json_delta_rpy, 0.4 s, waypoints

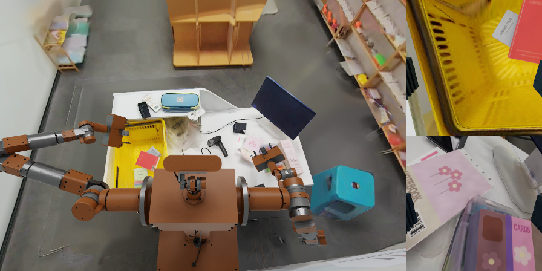R 377 -389 151, 77 0 -64, 31 -87 38, 88. L 415 368 282, 31 -38 -87, -90 17 -40, 88. Camera -176 -23 1370, 47 -1 -88, -1 -100 1

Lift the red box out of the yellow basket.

{"right": {"position": {"x": -0.1, "y": -0.2, "z": -0.1}}, "left": {"position": {"x": -30.5, "y": -57.0, "z": -13.2}, "rotation": {"roll": -2.4, "pitch": 7.8, "yaw": -4.9}}}
